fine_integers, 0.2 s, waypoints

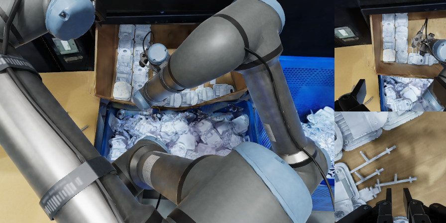R 641 104 7, 49 0 -87, 78 -44 44, 17. L 374 281 485, 52 3 -86, 1 -100 -3, 88. Camera -146 22 856, 55 5 -83, 5 -100 -3
64113,10399,695,23856,14775,6174,1746,37375,28082,48484,-29957,8,-8331,8759

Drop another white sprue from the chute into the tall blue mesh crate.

64513,10669,286,23866,14760,6198,1670,37374,28082,48490,-29956,8,-8332,8760
